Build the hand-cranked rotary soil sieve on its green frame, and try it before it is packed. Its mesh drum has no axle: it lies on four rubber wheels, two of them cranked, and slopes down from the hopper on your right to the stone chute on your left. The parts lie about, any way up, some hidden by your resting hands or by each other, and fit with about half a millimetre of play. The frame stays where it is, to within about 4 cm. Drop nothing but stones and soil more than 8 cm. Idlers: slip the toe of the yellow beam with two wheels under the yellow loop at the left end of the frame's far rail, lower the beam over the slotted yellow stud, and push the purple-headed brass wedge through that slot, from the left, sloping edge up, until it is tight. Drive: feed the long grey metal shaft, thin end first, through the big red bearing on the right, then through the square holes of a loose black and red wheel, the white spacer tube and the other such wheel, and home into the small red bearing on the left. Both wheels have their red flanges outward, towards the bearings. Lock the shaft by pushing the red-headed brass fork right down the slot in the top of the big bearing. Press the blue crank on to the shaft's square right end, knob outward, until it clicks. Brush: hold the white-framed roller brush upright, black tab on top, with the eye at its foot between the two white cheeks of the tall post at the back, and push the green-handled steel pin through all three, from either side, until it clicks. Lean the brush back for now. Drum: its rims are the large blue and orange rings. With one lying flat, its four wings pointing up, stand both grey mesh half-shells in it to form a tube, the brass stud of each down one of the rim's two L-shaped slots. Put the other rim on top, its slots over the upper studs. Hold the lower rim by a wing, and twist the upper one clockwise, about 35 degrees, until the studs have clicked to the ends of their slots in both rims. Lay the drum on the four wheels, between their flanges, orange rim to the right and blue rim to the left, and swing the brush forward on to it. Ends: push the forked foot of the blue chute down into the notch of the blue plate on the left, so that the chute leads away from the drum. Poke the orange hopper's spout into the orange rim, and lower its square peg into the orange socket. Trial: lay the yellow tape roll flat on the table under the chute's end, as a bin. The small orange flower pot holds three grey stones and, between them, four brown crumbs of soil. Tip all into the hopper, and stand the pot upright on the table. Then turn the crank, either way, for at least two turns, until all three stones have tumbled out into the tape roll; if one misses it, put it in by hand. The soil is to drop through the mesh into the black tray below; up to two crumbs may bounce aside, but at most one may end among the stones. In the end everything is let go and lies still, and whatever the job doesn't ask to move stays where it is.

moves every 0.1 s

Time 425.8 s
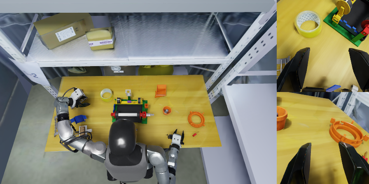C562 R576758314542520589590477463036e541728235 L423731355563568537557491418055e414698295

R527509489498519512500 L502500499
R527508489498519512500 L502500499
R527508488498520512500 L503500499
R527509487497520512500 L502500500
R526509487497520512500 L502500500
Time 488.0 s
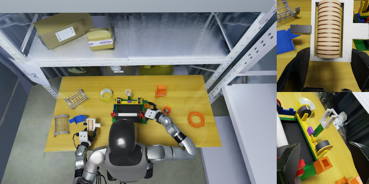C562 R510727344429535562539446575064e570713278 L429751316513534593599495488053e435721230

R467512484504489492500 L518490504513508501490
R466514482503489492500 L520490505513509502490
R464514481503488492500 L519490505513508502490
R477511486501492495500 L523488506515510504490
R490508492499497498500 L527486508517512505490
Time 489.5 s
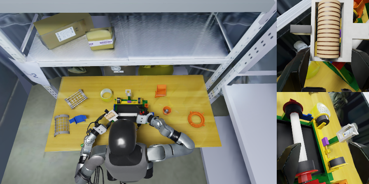C562 R499731338426540554522439576064e569714284 L459737331559509580565555447053e428735248

R496501497 L526493508500514518490
R496501497 L526494508499514518490
R497501498 L524496508498513517490
R497501498 L523498507496513517490
R497501498 L522499506495513518490
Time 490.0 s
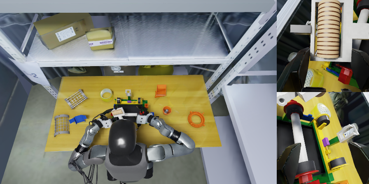C562 R498732338425540554522439576064e569713284 L468734336568529567534569435053e418732265

R497500498 L522500506494513518490
R497500498 L520502506493513517490
R497500498 L519505506492513517490
R497501498 L517508507492512517490
R497500498e501494502 L514509506492510516490
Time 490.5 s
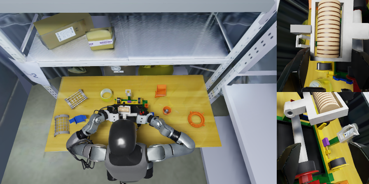C562 R498732338425540554522439576064e569713284 L476731341570550552504570428053e414724286

R498501498e501494502 L510510504493508513490
R497501498 L506511505495506510490
R497501498 L504509506497504508490
R497501498 L505506506499504507490
R498501498 L505503506499504506490
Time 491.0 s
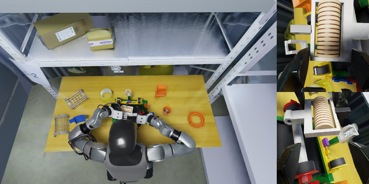C562 R498731338425539554522439576064e569711284 L480735343565565540486562423053e417720296

R498501498 L504503506499504506490
R498501498 L504503507500504505490
R497501498 L504502505501504504490
R498501498 L503499504501503502490
R498501498 L502497502
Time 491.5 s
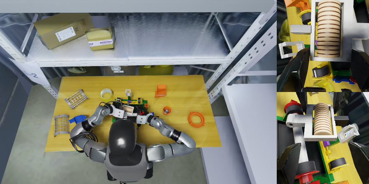C562 R498732337425540553522439576064e569711284 L480738345563569536479559422053e419719299

R498500499 L502495502
R498500499 L503495502
R498500499 L503495502
R498500499 L502495502
R498500499 L502495502
R498500499 L502495502
R498500499 L502495502
R498500499 L502495502
R498501499 L502495501
L502496501
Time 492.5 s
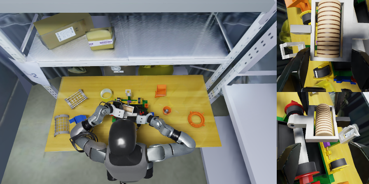C562 R498732337425539553522439576064e569711284 L481737345563569536478559423053e419719300

L501497501
L501497501
L501497500
L501497501
L501498500
L501498500
L501498500
L501498500
L501498501
L501498501
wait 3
R494503504
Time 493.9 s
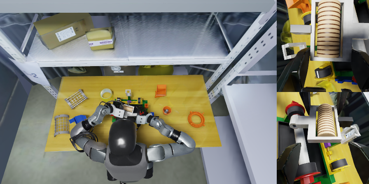C562 R497732337424539553522439576064e569712285 L481736345563569536478560423053e419719300

R489505507
R489508509
R496510507
R497508506
R497506506
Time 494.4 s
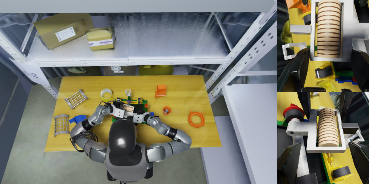C562 R493734340424539552522440577064e566716290 L481736345563569536478560423053e419719300

R496505506
R496505505
R496504505
R496504505
R497504505
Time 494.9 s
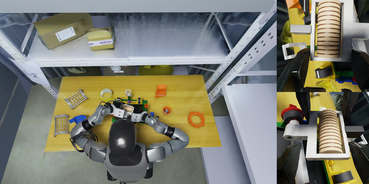C562 R490735341424539552522440577064e564718293 L481736345563569536478560423053e419719300

R499502504
R500501503
hold
hold
hold
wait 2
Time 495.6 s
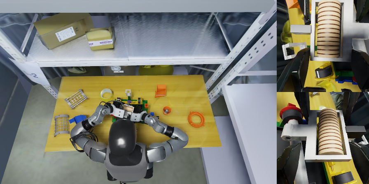C562 R490736342425540552522440577064e563718293 L481736345563569536478560423053e419719300

R500500500500500500460
R500500500500500500460
R500500499499500500460
R500500499500500500460
R500500499499500500460
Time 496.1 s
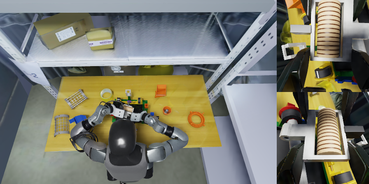C562 R490736342425540553522439576053e563718293 L481736345563569536478560423053e419719300

hold
hold
hold
hold
L500500500500499500514
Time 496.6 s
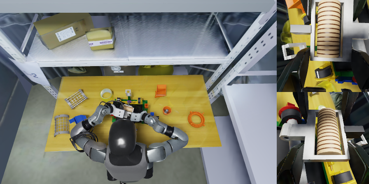C562 R490736342425540553522439576053e563718293 L481736345563569536478560423053e419719300

L499500500500499500512
L499500500500500500509
hold
hold
L499501498
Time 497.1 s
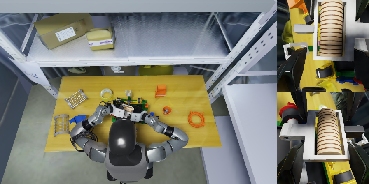C562 R490736342425540553522440577053e563718293 L481736346563568537479561424063e419719300

L499501498
L500502498
L500502498
L500502498
L500502498
L500502498
L500502498
L500502498
L500501499
L500501499
hold
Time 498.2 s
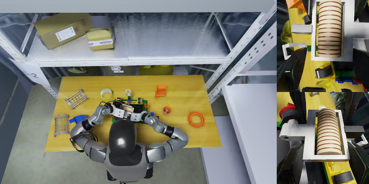C562 R490736342425540553522440577053e564718293 L481736345563569536478560423063e419719299

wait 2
R515489507507498497490 L490490495
R530478514514496495490 L481480490
R535472518518495494490 L477480490498497496500
R531469519520494495490 L479486492496494491500
R520476513515494497490 L486491496496494491500
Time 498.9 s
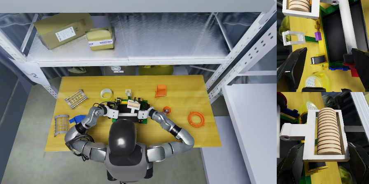C562 R501728348424534555514425565053e568711288 L472733341563568536485557419063e414716292

R518478516515495496490 L484492500496492489500
R518477520517495495490 L480495501494489487500
R516478525520495493490 L474497501492486486500
R510479526520495493490 L474492502494485485500
R500484527520495493490 L473492503494484486500e498513478
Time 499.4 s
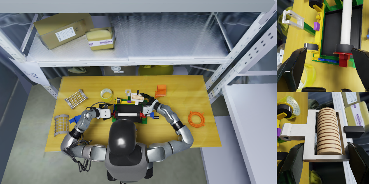C562 R505717357420522556504409541053e566711292 L463734340568560541511547412063e411717281

R494490529518495492490 L472493503494483486500e500515480
R485494530517495492490 L471495503494483487500
R480496531517496492490 L470497502493483489500
R486501522511498494490 L480496502496488492500
R484502521511499495490 L481497501496489493500
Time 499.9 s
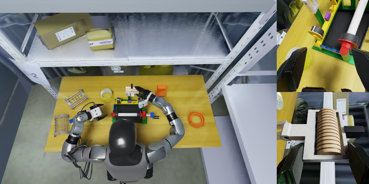C562 R497714367417515554494402518053e559714303 L452733340567553551537536414063e411722274

R478500523512498495490 L480499500495488492500
R476497523512497495490 L480501500494488492500
R484502520509499495490 L477500500494486492500
R487504516508499496490 L473501500493484491500
R492504510505499498490 L468502499492481490500
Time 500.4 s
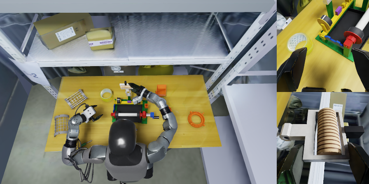C562 R487715375415510552489401501053e549714311 L442733339562550561559521422063e412725269

R498505506 L467502499493480490500
R501504503 L466502499493480491500
R499503502 L466502499493480491500
L467503499493480492500
L471503499494482493500
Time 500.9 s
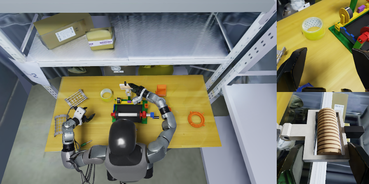C562 R487717376415510552488401500053e548714312 L428734339548549573581505442063e413726265

R499498501 L476503498495486495500
R499498501 L480503498496489496500
R499497501 L483503498496491497500
R499497501 L486503499497492498500
R500497501 L489503499497493498500
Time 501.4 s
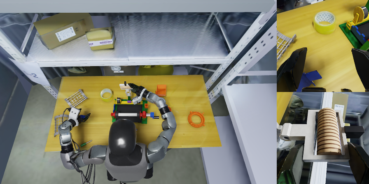C562 R487717376415510552488401500053e548714312 L420735338539550577589499455063e414726264

R499497501 L491502499498494498500
R499497501 L491502498498495498500
R499497501 L491502499498495499500
R500497501 L492502499498496499500
R500497501 L495502499499497499500
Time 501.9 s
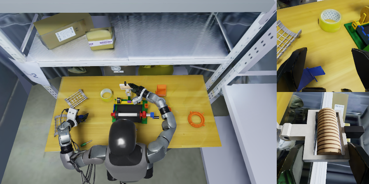C562 R487717376415511552488401500053e548714312 L417736338535551579592496462063e414727264

R499497501 L497500499
R499497501
R499497500
R499497500
R499496500
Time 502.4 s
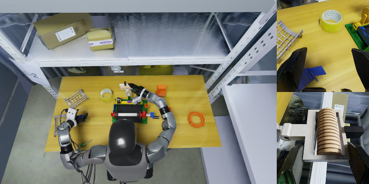C562 R487717376415510552488401500053e548714312 L416735338534551579593496463063e414727264

R500497501
R500498501
R500497501
R500497500
R499497500
R499497500
R499497500
R500500500
R500503500
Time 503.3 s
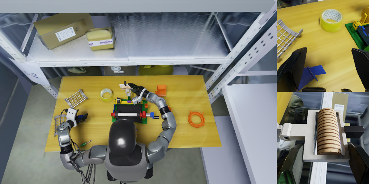C562 R487717376415510552488401500053e548714312 L416736338534551579593496463063e414727264

R501506501
R501508501
R501507500
R502505500
R501503500
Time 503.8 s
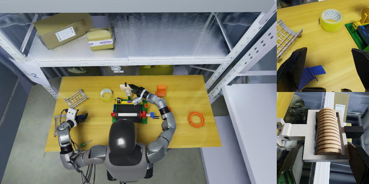C562 R488720376415510552488401500053e548715312 L416736338534551579593496463063e414727264

R499502501
R498501501
R498502501
hold
R501500501
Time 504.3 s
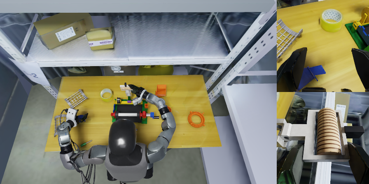C562 R488721376415510552488401500053e547715312 L416736338534551579593496463063e414727264

R502500500
R502500500
R501502500
R501504501
R501503501
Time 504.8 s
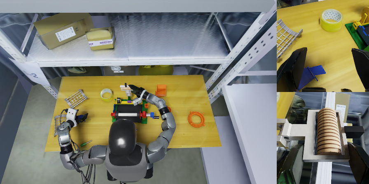C562 R488722376415510552488401500053e547716312 L416736338534551579593496463063e414727264

R500502501
hold
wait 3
R501502500500500501490
R501504500
R501507500501499501490
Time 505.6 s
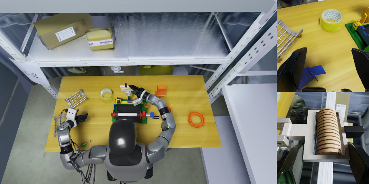C562 R488723376415509552489401499053e547716312 L416736338534551579593496463063e414727264

R501508500
R501506500
hold
hold
hold
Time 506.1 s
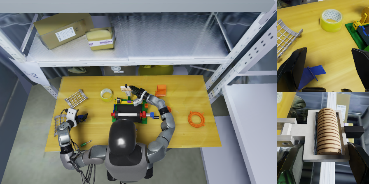C562 R488725376415508551490401499053e547717312 L416736338534551579593496463063e414726263

hold
L497508487497505503478
L494516475494510506478
L492516475495510507489
L492514475496511507500
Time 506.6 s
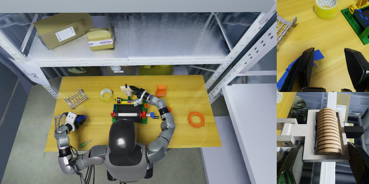C562 R488725376415508551489401499053e547717312 L415741330539558571589497454042e414724258

L491516472496513508500
L491516474495511507500
L491516473496511507500
L491518470495512508500
L491517472495511507500
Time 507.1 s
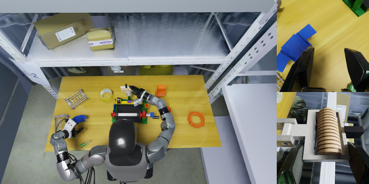C562 R488725376415508551489401499053e547716312 L412748317544568558579502438042e415721251

L491517472494512507500
L491521468493512507500
L492519471494510507500e501487488
L492519470494511507500e500485489
L492519469494513507500
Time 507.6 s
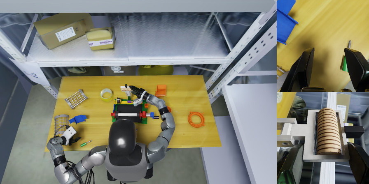C562 R488725376415508551489401499053e547716312 L409756304545578543566502425042e416717247

L493517473496511505500
L493517473495510506500
L494516474494509505500e499487496
L494515476494508505500e497484497
L496512481496506503500
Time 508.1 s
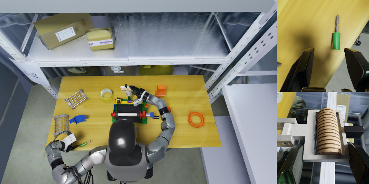C562 R488725376415508551489401499053e547716312 L406763294544585529554501416042e416713245

L498509487498504501500
L498506490
L498507491498501501500e498490501
L499508492e497489501
L500507493499500500500
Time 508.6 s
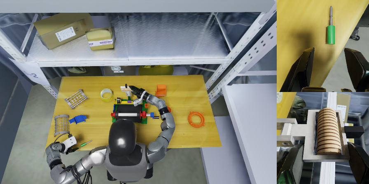C562 R488725376415508551489401499053e547716312 L406766290543587525549501413042e415711246

L501507497
L501507497
L501508498
L500508497
L500506496e499497502
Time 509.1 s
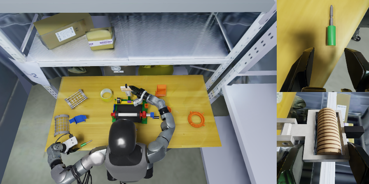C562 R488725376415508551489401499053e547716312 L406768291543586525549501413042e415711246

L500504496e499496501
L500502497
L500501498
L500501498
L500501498
L500501498
L500501498
L500501498
L500501498
L500501498
L500501498
L500500498
L504507500
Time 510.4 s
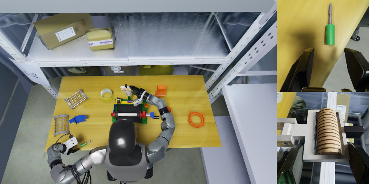C562 R488725376415509551489401499053e547716312 L406769290543586525550500413042e414711247

L507513502
L509516503
L506511501
L505509500
L505508501
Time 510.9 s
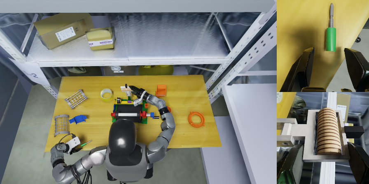C562 R488725376415509551489401499053e547716312 L409774291543586526551500414042e415713247

L506508502499500500500
L506508501
L505508501
L505508501
L504506501
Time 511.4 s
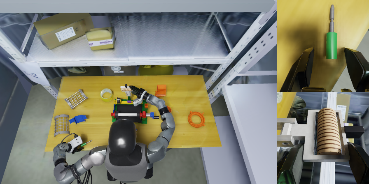C562 R488725376415509551489401499053e547716312 L411777292543586525551500414042e415714248

L503504500
L502502500
hold
hold
hold
hold
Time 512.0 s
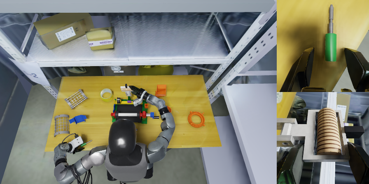C562 R488725376415509551489401499053e547716312 L411778292543587525551499414042e415715248

L500500500500500500460
L500500500500499500460
L500500500500499500474
L500500500500500500487
L499500500500500500487
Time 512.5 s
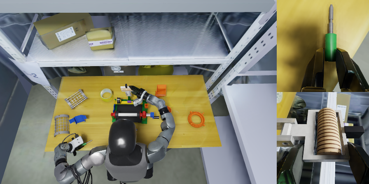C562 R488725376415509551489401499053e547716312 L411778292543587525551499414015e415714247

L499500500500500500487
hold
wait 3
L500485500
L500470500
L509468515507504498490
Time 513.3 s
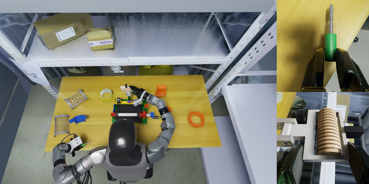C562 R488725376415509551489401499053e547716312 L411774291543587523552498414015e415711246

L518476532514509496490
L516486528513509496490
L517489526512510496490
L520489527512511496490
L517491523510509497490
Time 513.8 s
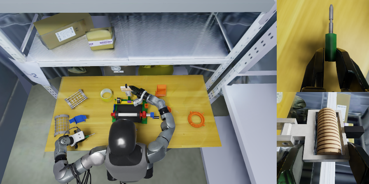C562 R488725376415509551489401499053e547716312 L418766304551579534538514409015e413713250

L517490523511509498490
L520488527513511498490
L518490524512510499490
L518491524511510500490
L520490527513510499490
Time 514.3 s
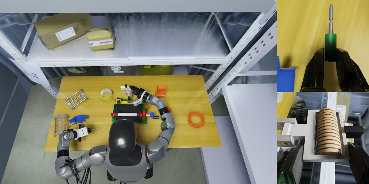C562 R488725376415509551489401499053e547716312 L425762316557572540526530408015e412717255

L519490526512509499490e500512515
L518491525512508499490
L519490528513507500490
L519490527513507500490
L520490528512506499490
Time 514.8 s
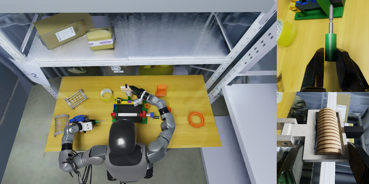C562 R488725376415509551489401499053e547716312 L433757329563563546515549414015e412722263

L521489530513505499490
L522488532514505498490
L515493520509503499490
L515493521508503499490
L518490526510502499490
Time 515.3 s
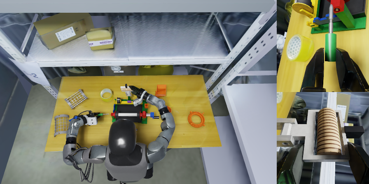C562 R488725376415509551489401499053e547716312 L441753341566553553511562423015e413726271

L522486533513502498490
L515492523508501499490
L515492523508501500490
L518489528509501500490
L522486534511501499490
